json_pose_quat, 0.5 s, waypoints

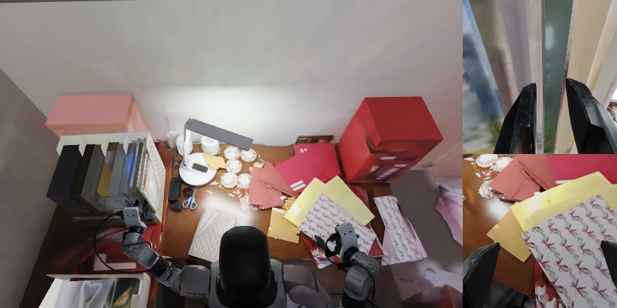R 164 -281 177, 76 33 -57, 37 -93 -4, 82. L 284 375 169, 99 3 -12, 3 -100 -2, 21. Camera -91 22 1084, 53 2 -85, 0 -100 -2
{"right": {"position": [0.164, -0.281, 0.177], "rotation": [0.106, -0.871, -0.158, -0.454], "gripper": 0.082}, "left": {"position": [0.284, 0.375, 0.169], "rotation": [0.018, -0.749, -0.006, -0.663], "gripper": 0.021}}

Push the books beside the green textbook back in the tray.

{"left": {"rotation": [0.020, -0.751, -0.008, -0.660], "gripper": 0.000}}
